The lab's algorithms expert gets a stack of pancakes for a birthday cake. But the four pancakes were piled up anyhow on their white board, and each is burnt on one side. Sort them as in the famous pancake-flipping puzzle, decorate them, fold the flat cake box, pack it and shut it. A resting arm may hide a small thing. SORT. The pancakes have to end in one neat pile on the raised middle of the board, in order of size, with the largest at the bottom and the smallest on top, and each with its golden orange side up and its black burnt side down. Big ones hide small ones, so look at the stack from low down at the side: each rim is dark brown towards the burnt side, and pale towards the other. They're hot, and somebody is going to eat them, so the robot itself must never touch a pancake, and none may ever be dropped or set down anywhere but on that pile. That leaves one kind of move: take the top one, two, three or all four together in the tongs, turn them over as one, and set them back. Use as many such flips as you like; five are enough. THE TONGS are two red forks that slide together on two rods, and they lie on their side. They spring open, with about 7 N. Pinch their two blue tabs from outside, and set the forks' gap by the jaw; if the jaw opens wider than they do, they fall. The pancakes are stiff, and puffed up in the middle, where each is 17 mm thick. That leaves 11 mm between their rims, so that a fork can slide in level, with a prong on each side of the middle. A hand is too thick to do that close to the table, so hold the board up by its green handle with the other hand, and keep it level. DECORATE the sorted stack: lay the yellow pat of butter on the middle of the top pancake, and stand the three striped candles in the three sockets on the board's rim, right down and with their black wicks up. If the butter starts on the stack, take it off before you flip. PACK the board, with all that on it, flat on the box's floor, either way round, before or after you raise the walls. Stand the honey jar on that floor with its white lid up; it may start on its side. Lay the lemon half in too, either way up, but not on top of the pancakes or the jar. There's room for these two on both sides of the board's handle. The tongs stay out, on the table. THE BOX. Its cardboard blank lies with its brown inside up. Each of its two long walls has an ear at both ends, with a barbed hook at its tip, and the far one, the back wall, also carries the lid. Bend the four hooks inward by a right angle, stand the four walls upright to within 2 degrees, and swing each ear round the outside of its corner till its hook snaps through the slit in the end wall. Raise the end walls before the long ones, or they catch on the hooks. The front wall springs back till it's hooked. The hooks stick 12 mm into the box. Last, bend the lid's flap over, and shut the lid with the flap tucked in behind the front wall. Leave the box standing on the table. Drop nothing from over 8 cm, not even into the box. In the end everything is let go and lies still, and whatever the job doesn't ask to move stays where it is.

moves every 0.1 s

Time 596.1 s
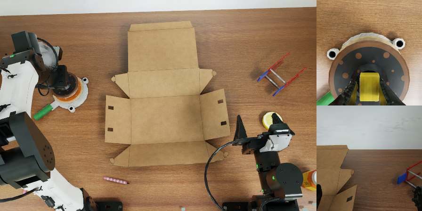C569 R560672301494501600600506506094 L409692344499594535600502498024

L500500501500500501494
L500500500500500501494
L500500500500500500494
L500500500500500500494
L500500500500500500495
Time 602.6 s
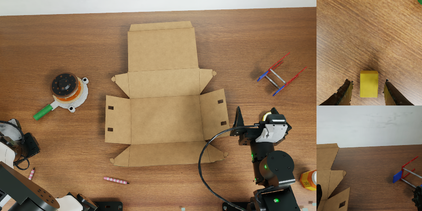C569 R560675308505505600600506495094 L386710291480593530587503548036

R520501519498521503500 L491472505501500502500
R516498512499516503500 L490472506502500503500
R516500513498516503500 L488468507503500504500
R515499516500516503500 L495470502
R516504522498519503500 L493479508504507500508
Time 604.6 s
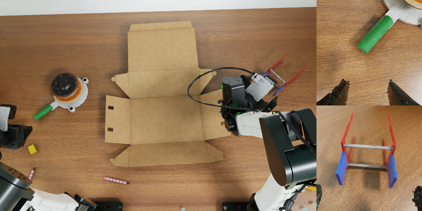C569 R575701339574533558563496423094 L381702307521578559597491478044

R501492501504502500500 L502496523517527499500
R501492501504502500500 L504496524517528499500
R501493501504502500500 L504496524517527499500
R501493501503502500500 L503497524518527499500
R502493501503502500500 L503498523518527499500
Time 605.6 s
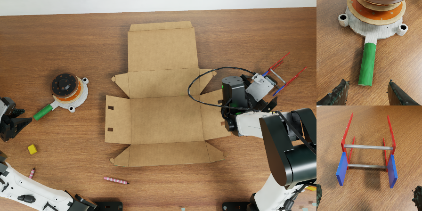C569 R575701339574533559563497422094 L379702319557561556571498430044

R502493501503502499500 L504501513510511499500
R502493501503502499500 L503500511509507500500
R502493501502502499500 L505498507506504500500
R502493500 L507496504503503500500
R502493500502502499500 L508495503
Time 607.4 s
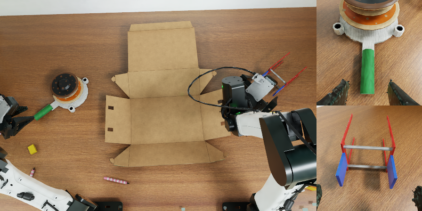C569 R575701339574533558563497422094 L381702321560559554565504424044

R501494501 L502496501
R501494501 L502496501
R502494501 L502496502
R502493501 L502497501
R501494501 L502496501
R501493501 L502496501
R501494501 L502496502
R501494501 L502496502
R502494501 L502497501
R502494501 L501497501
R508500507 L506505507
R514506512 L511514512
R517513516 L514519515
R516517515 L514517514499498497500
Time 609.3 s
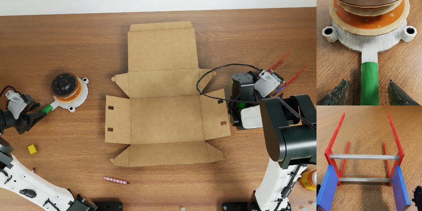C569 R583707345576531557560499420094 L387710327559560554563507423044

R503504508 L506509504498498495500
R504504509 L506509504498498495500
R506505509 L506511505499498496500
R506505509 L507513505499498496500
R504504508 L507511503498498495500
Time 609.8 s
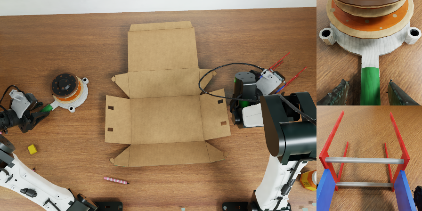C569 R585708347576531557561499420094 L388712328559560554563508423044

R502503506 L505508502498498495500
R500502505 L503507501498498495500
R500502505 L502507501498498495500
R500502504 L502507501499498496500
R500502504 L502507501499498496500
R501501504 L502507501499498495500
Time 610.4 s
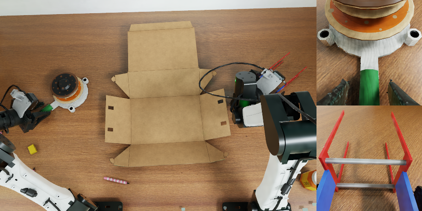C569 R585708347576531557561498421094 L389712329559560554563507423044

R500501504 L502507501499498495500
R500501504 L502507501499498496500
R500501504 L502507500498498496500
R500501504 L502507500498498496500
R500501504 L502507500498498496500
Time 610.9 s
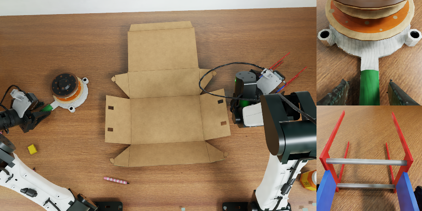C569 R585708348575531558561498421094 L389712329559560554564507423044

R501502504 L502507500498498496500
R501501502 L502507500498498496500
L502507500498499496500
L502507500499499496500
L502507501499499496500
L501507501499499496500
L501507501499499497500
L501507501499499497500
L501507501499499496500
L502507501499499496500
L502507501499499497500
L502508501499499497500
L502508501499499496500
L503508500499499496500
L503508501499499496500
L503508501499499496500
L503507500499499496500
L503508500499498496500
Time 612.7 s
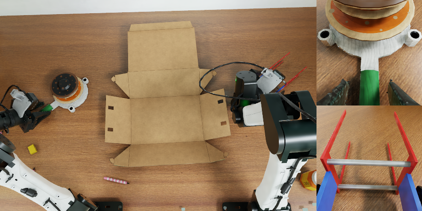C569 R585708348575531558562498421094 L389712329559560554564507423044

L503508500499498496500
L503507500499499496500
L502505501499499496500
L501505502499499496500
L501505502499498497500
L501505502499498497500
L501505502499499496500
L502505501499499496500
L500505502499499497500
L501505502499499497500
L500505502499499497500
L500505502499499497500
L500505502499499497500
L500505502499499497500
L500505502499499497500
L500505502500499497500
L500505502
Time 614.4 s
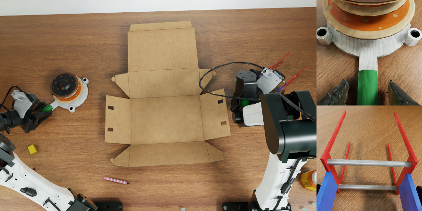C569 R585708348575531558562498421094 L389714329560559554564505423044

L500503502
L500502502
L499502502
L499502501
L499502501
L499502502
L499502501
L499502501
L499502502
L499502502
L499502501
L499502501
L499502502
L499502502
L499502501
L499502501
L499502501
L499502501
L499502501
L499502501
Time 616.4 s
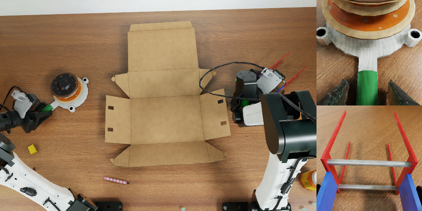C569 R585708348575531558562498421094 L390714329560558554564505424044

L499501501
hold
hold
hold
R500500500500500500476 L500500501500500500460
R500500500500500500476 L500500500500500500460
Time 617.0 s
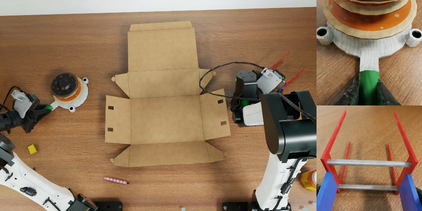C569 R585708348575531558562498421077 L390714329560558555565504424020

R500500500500500500489 L500501500500500500481
L500501500500500500482
L500501500500500500482
hold
R500479501502500500500 L497487502501500502490
R500457502503500501500 L495473505503500504490
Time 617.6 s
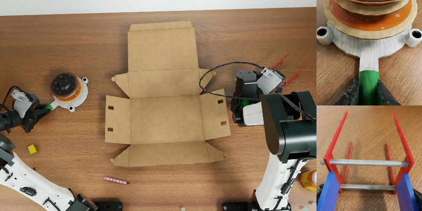C569 R585708348575533557562496421072 L389714329560558555565505424020

R497443501504499499500 L495468505503500504490
R495435503508499498500 L497465503503500504490
R493441500506499496500 L497462503503500504490
R495458497502500496500 L497466503504500505490
R486460492502495491500 L499461502504500504490
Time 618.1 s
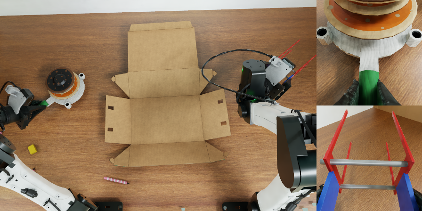C569 R585689348575528560563499422072 L388707330560558555565504424020

R476460486502490486500 L503454500503499503490
R470461482501486481500 L515454497503498503490
R470468480498486479500 L526458493504497503490
R479482483494490482500 L528470491502497501490
R480485485494490483500 L532476489501496499490
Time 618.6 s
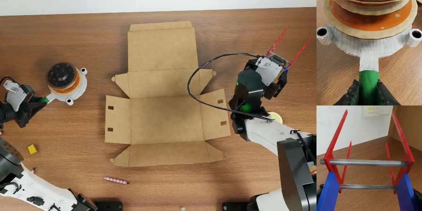C569 R575675344566510574575492434072 L395695328558559557567507426020

R478483486496489483500 L535478488501495498490
R478483487497489484500 L535477488500495498490
R474483487497488483500 L537475487500494500490
R472482487497486481500 L538477485498493501490
R475487489497487484500 L533482485497493500490
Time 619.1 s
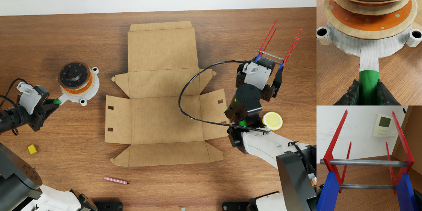C569 R568667340557496582580478444072 L409689324554559560570507429020

R475488489497487483500 L531482486498493500490
R472488489498486483500 L533484486498492499490
R473489490498487484500 L532485486498493499490
R470487489498485482500 L533482487498492499490
R467486487499484480500 L534483486498492499490
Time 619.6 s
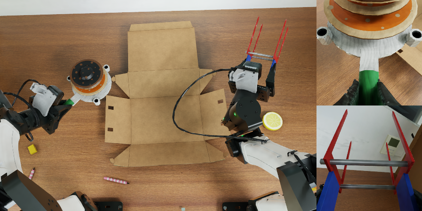C569 R560662337543486589582464455072 L422682320550560563575507434020

R473490489499486484500 L525488488498493499490
R471491490499486483500 L521490489498493498490
R468491488500484481500 L520492490498493499490
R462489485502481479500 L521492489499494499490
R460490485502480477500 L517491490500494500490
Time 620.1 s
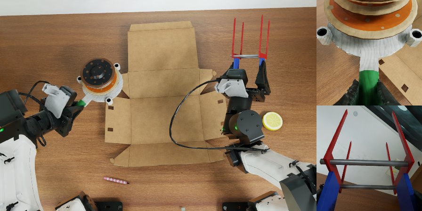C569 R551657333522477595579447469072 L432676317548560565578505438020

R458493485501480476500 L509496493499495500490
R458494484502479476500 L504500495499496501490
R458497483502479476500 L502502496499498500490
R457500483502479476500 L503502497500500499490
R456504483501478476500 L503502497
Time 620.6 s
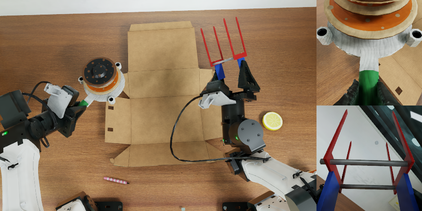C569 R540654330493473596566427484072 L434676316547560565580503440020

R456508483501478476500 L503502497
R457510481501478476500 L503502497
R457511480502478477500 L503502497
R456505480505478478500 L503502497
R455501482506478479500 L503501497
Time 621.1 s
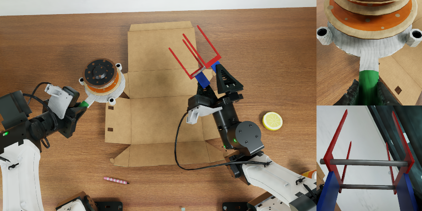C569 R528655326463477590546411496072 L434677315547560565580502440020

R455506482505478478500 L502499498
R456508482505478478500 L501497499
R456509482506478479500 L501496499
R456512482506478479500 L501496499
R458516482505479480500 L501497499
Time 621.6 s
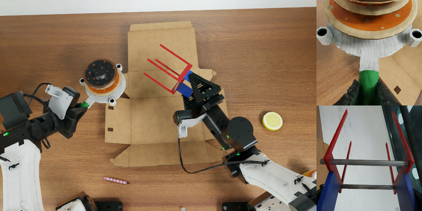C569 R516661323438489578520402502072 L434677315547560564580502440020

R463518483504481482500 L501497499
R469515485504484485500 L501496499
R478508488504488491500 L501497499
R480505493503491494500 L501496499
R481504496502492495500 L501497499
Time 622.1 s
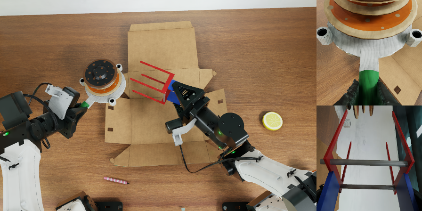C569 R509665321427498568504400502072 L434677315547560564580502440020

R481503497502493496500 L501496499
R483503497501494497500 L501496499
R484504497500494497500 L501497499
R485503498500495498500 L501497499
R487502497500495498500 L501496499
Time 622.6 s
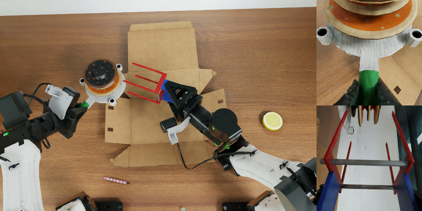C569 R504667322424500565500400500072 L434677315547560564580502440020

R489503496500496498500 L501497499
R492501495500496499500 L501496499
R495501496500497500500 L501497499
R497500498 L501497499
R497500498 L501497499
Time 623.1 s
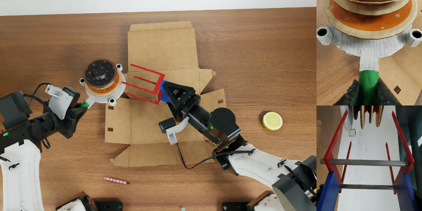C569 R503667322423501564499400500072 L434677315547560564580502440020

R497500497 L501496499
R496500497 L501497499
R496500497 L501497499
R497499497 L501498499
R497499497 L501498499
R497499497 L501498499
R497499497 L501498500
R497499497 L501498500
R497499497
R497499498
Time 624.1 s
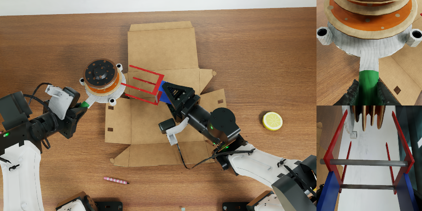C569 R503667322422501563499400500072 L434677315547560565580503440020

R498499499
hold
hold
hold
hold
R495486497500501503468
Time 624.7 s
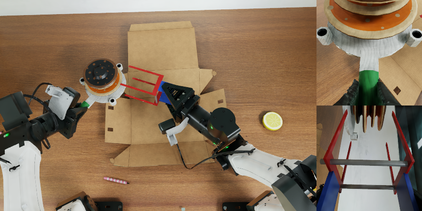C569 R503667322422501562499400500064 L435676315547559565580503439020

R492473495500501505468
R494475495500502505485
R499479498502503504500
R502494501500503501500
R503502502
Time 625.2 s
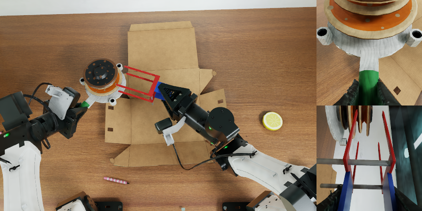C569 R500662320421498561502400499042 L435676315547559565580503439020

R503504502499502499500
R503506502
R503506502
R503506502
R503504501
R503504501
R503504501
R502503501
R502504500
R502504501
R503504501
R503504501
R503503501
R503503501
R502503500
R503502502
R504502503
R503502503
R503502503
R503502503
R503503503
R503503503
R503502503
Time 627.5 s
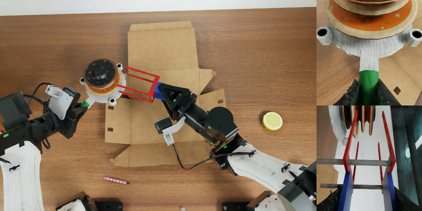C569 R500663321421499561501400500042 L435676315547559565580503439020

R503501503
R504501503
R503501503
R503501502
R503501502
R503501502
R503501502
R503501502
R503501502
R502501502
R502501502
R502501501
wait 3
L504500499500502500490
L509499499500503500490
L517499499500506500490
L521500498500508500490
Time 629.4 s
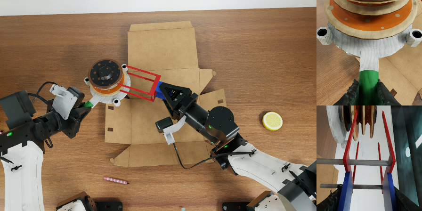C569 R501663321421499562501400500042 L438676315550559563576504435020

L524501498499509500490
L523501497499509500490
L516501498499507500490
L512501498499505500490
L511501498499505500490
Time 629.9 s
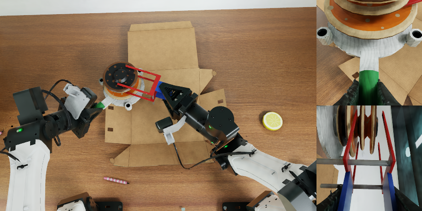C569 R501663321421499562501400500042 L446676315557559557569504427020

L512501498499505500490
L510501498499504500490
L507501498
L506501498499502500490
L507501498499503500490
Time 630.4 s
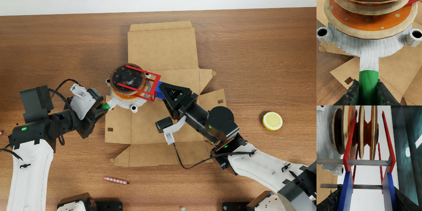C569 R501663321421499562501400500042 L450676315560559554565504424020

L508501498499503500490
L506501498
L503501499
hold
hold
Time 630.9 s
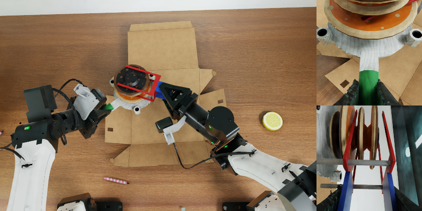C569 R501663321421499562501400500042 L452676314562559552563503422020

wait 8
R500500500500500500493
R500500500500500500493
R500500500500500500486
R500500500500500500486
R500500500500500500486
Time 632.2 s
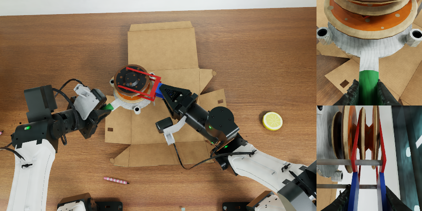C569 R501663321421499562501400500028 L452676314562559552563503422020

R500499500500500500486
R500499500500500500493
R500499500500500500493
R500499500500500500493
hold
R501486499
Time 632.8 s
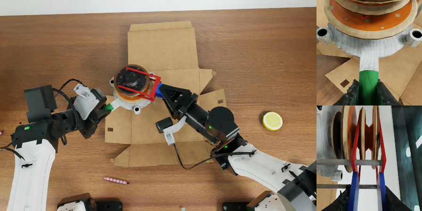C569 R501664321421500562501400501027 L452676314561560552563503422020

R502472499501499501490
R505465498502493502490
R506462498503486504490
R504468494502478504490
R501475488501473503490
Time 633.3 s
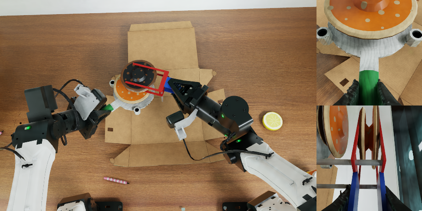C569 R507658323418502557500400503027 L452676314561560552563503422020

R499480485499470502490
R498483484499469501490
R494485485479476511490
R492491487458484520490
R492493490442490526490
